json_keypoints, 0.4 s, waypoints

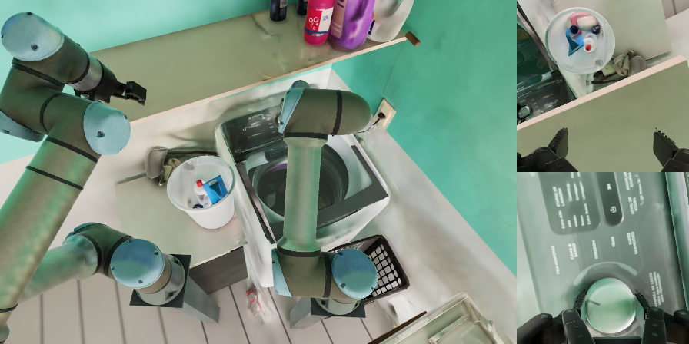R 797 -118 -457, 33 15 -93, -90 -23 -36, 54. L 369 331 65, 47 0 -88, 1 100 0, 88. Camera -175 -47 603, 53 3 -85, 5 -100 -1
{"right": {"points": [756.5, -136.2, -345.0, 830.0, -109.8, -443.2, 763.3, -126.7, -470.0]}, "left": {"points": [313.0, 331.5, 170.6, 369.9, 385.1, 64.8, 368.8, 277.5, 64.4]}}

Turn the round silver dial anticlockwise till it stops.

{"right": {"points": [756.0, -134.9, -345.1, 807.1, -105.4, -450.9, 786.1, -129.0, -462.3]}}
